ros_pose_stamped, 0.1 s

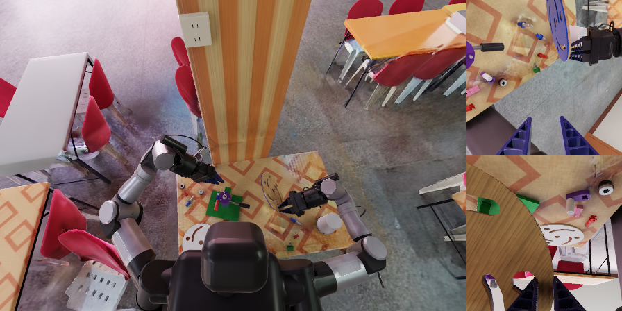R 306 -249 248, -9 66 -74, -97 -23 -9, 15. L 373 42 463, -6 -70 -71, -3 -71 70, 28. Camera 37 -32 1314, 48 2 -88, 0 -100 -2
right_pose: {position: {x: 0.3065, y: -0.2493, z: 0.2476}, orientation: {x: -0.740, y: 0.568, z: 0.255, w: 0.253}}
right_gripper: {position: 0.0149}
left_pose: {position: {x: 0.3726, y: 0.0416, z: 0.4626}, orientation: {x: 0.924, y: -0.025, z: -0.022, w: 0.380}}
left_gripper: {position: 0.0278}

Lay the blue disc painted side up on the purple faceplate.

right_pose: {position: {x: 0.3043, y: -0.2418, z: 0.2559}, orientation: {x: -0.734, y: 0.565, z: 0.267, w: 0.265}}
right_gripper: {position: 0.0000}
left_pose: {position: {x: 0.3741, y: 0.0394, z: 0.4663}, orientation: {x: 0.921, y: -0.011, z: -0.032, w: 0.389}}
left_gripper: {position: 0.0276}
